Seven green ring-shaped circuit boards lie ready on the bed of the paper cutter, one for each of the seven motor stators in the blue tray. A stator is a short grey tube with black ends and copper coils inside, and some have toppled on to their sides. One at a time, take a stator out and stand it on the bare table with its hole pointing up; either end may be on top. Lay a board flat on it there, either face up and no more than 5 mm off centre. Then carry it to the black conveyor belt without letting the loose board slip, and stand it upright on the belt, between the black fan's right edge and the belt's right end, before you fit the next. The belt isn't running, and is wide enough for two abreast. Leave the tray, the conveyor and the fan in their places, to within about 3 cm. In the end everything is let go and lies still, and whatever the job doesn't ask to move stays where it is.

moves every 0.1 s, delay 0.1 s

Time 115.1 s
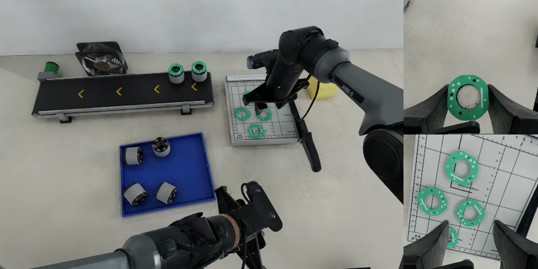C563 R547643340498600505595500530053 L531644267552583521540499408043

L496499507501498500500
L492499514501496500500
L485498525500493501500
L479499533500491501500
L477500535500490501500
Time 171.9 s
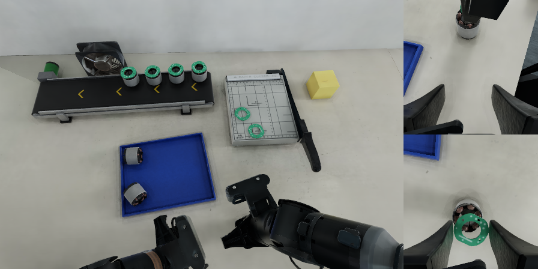C563 R531647266497599515595498532043 L501648254552582522540499408058

R495505505
R496505505500501501490
R497505504
R498505503500501501504
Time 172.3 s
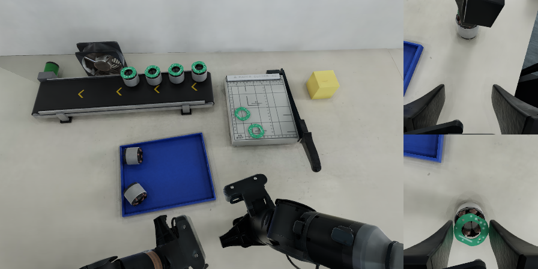C563 R530648267496599515595498533043 L501648254552582522540499408058

R497503504
R497502503501501501490
R499503503
R499503502500501501504
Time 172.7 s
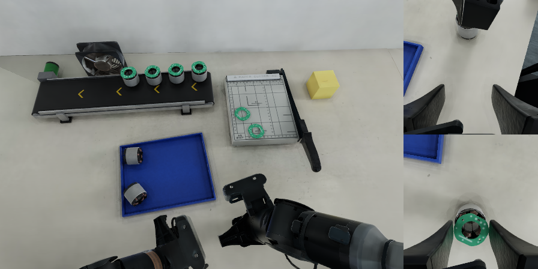C563 R530648267496599516595499532043 L501648254552582522540499408058

R499502502
R499502501500500500490
R500501500500501500514
R500501500500501500511
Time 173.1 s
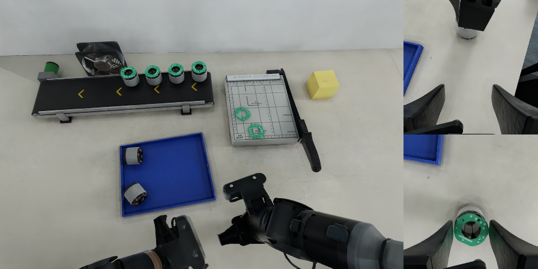C563 R529649268496599516595499532045 L501648254552582522540499408058

R499500500500500500506
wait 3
R500492500
R500484500
R503471506
